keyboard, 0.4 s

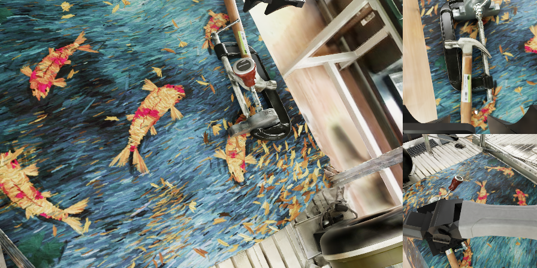R 418 633 702, 8 92 -39, -97 -1 -23, 64. Camera 766, 35 84 42, 92 -38 0

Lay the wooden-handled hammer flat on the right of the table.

> d13 f44 s16 k1 x1
